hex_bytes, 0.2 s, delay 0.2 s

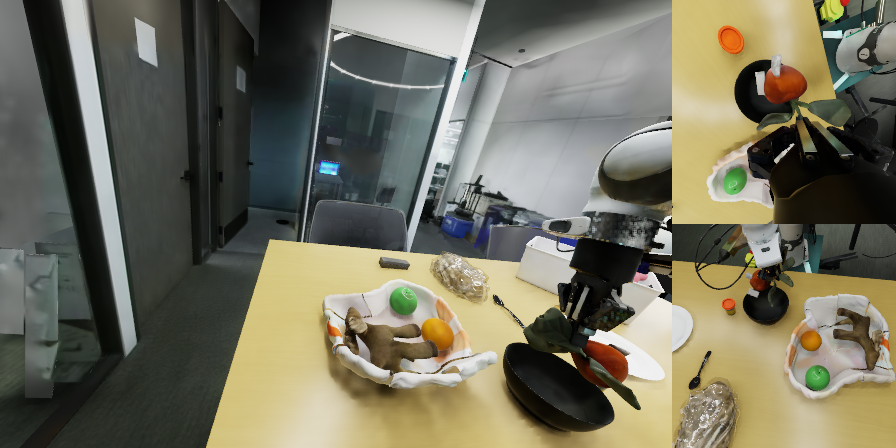R 467 252 317, -9 96 -25, -32 -27 -91, 6. Camera 441, 6 33 94, 99 -16 0

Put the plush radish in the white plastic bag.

800800800800800800FFF
